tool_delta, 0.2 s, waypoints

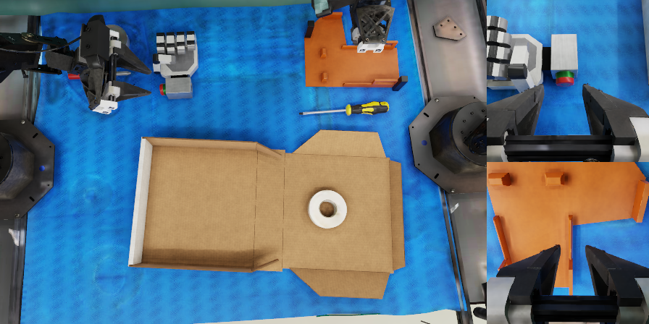R 239 715 421, 1 100 0, 1 0 100, 25. L -200 711 315, 77 64 3, 4 0 -100, 36. Camera 771, 0 98 21, 100 0 0

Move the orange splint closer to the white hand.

R492496516503498501499 L500500500500498499499
